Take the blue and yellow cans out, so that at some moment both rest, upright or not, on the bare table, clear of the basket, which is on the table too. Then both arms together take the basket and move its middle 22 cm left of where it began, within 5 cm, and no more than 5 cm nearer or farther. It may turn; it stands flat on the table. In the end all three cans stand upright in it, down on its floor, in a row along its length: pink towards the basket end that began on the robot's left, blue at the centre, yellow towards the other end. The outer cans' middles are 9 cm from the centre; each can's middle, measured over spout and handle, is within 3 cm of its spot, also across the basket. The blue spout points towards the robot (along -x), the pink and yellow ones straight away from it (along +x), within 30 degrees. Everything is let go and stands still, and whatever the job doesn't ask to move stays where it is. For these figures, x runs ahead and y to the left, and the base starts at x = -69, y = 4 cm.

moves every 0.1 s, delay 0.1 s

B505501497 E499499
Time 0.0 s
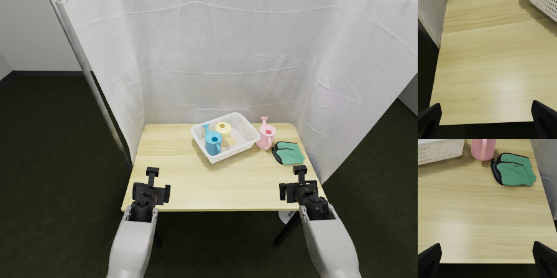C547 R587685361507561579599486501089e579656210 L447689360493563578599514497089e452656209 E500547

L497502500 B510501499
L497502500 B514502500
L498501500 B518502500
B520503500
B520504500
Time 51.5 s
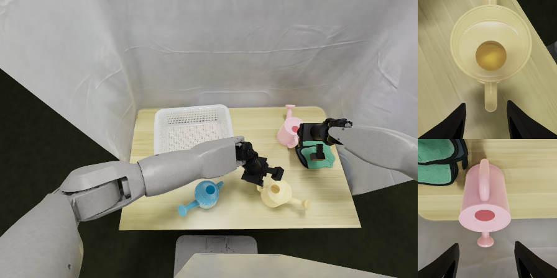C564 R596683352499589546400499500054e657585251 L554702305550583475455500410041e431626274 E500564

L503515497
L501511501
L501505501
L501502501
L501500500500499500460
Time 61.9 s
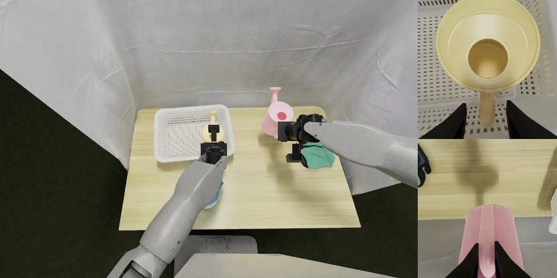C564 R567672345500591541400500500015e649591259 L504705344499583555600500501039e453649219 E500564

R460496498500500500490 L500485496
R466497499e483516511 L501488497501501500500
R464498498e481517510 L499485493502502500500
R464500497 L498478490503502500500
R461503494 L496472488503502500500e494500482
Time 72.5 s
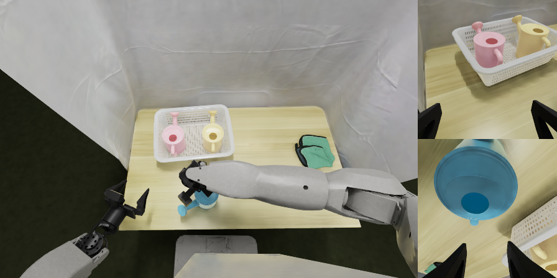C564 R500687303519597516433501574039e596626272 L435685299535531588593500463089e374597179 E500564

R510498497500505501500
R509501496499504500500
R506501495499503501500
R505500495500503501500e507497500
R506500496500503501500e507496501
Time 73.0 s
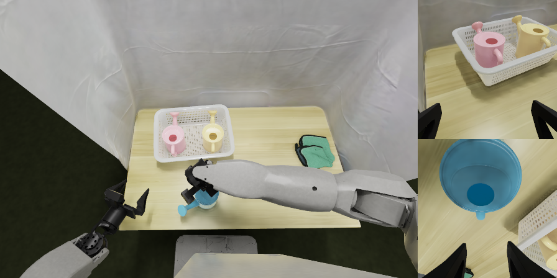C564 R504686301518597514439500579039e600625271 L435685299535531588593500463089e374597179 E500564

R506499498500503501500
R504498500500503501500
R502499500
R500499501
R499498502
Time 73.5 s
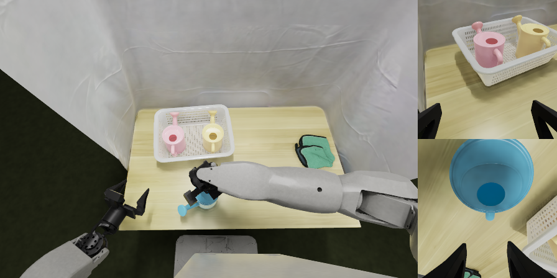C564 R506686300518598513441500581039e602625270 L435685299535531588593500463089e374597179 E500564

R499498502
R499498502
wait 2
R503509503
R506518505499500501500
R511529508499500502500
R515537506498500501500
R513530503
R510527502498501500500
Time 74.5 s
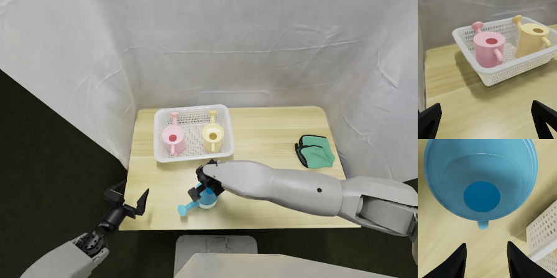C564 R510698304516598512442499581039e603627266 L435685299535531588593500463089e374597179 E500564

R507528505498500502500
R507528504
R505524501
R501516497
R500510497
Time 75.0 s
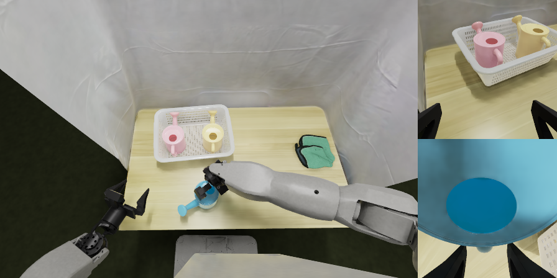C564 R513708306514598511442499582039e604630262 L435685299535531588593500463089e374597179 E500564

R498505499
R498502499e497505494
R498501499e497504495
R499502497
R499502498500499500461
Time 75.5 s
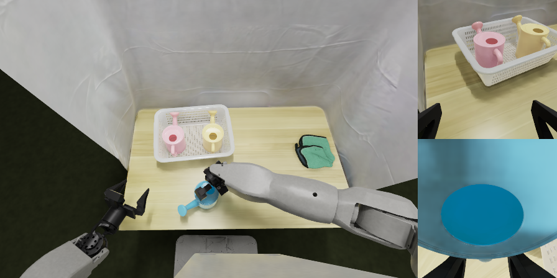C564 R513709306514598511442499582039e603631260 L435685299535531588593500463089e374597179 E500564

R499501498500499500461
R499501499500500500475
R499500500500500500486
R499500500500500500486
R500500500500500500486
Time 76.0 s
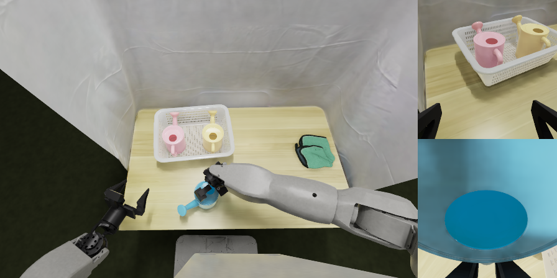C564 R513709306514598511442499582015e603631260 L435685299535531588593500463089e374597179 E500564

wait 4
R500494500
R500488501
R499472500
R499460501501500499490
R500446504
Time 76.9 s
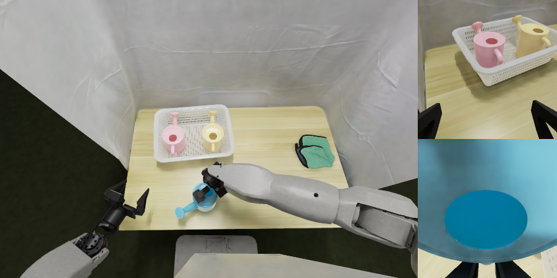C564 R511702302514599508441502581015e604629262 L435685299535531588593500463089e374597179 E500564

R499440507504500499490
R498441505504500499490
R497446504503500498490
R499461501
R498473502502499500490
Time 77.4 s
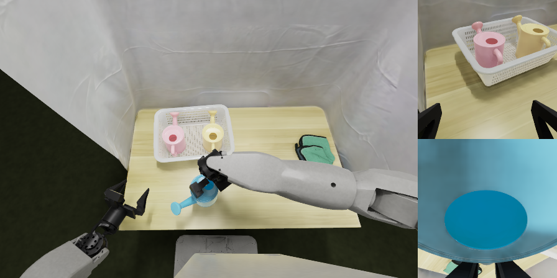C564 R511676304518598511442501581015e607622272 L435685299535531588593500463089e374597179 E500564

R500486503
R501494502e503490511
R501498502e501494506
hold
hold
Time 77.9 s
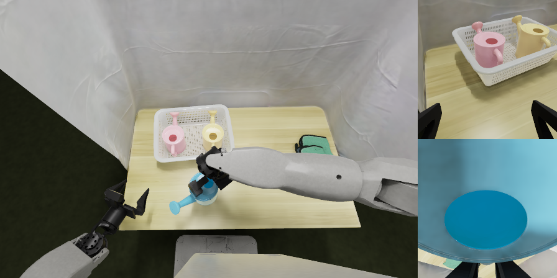C564 R511673304517598513441499581015e607617277 L435685299535531588593500463089e374597179 E500564

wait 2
R497498512500497500490
R493495523500493500490
R489493533501490499490
R485490538501490500490e487481527
R483490535501490501490e487477530
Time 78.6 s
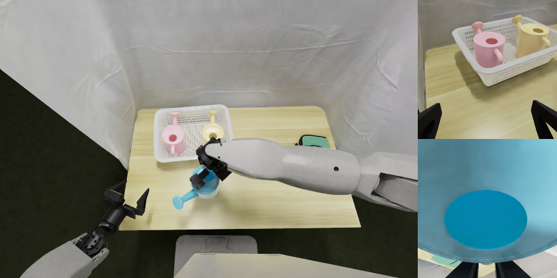C564 R509672314516598514433501574015e605614281 L435685299535531588593500463089e374597179 E500564

R486490540502489500490
R487492541502489500490
R486495538501489500490e485480522
R489497523500493500490e490480520
R490496526500492499490
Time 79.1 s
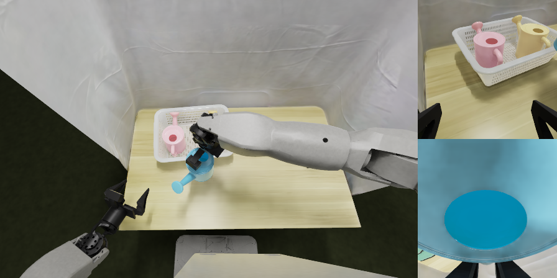C564 R504671329514598517421501561015e599606291 L435685299535531588593500464089e374597179 E500564

R487494536501490500490
R485497539501489500490
R488497526501493500490
R488497525500493500490e487488512
R487499529500490500490e485487513
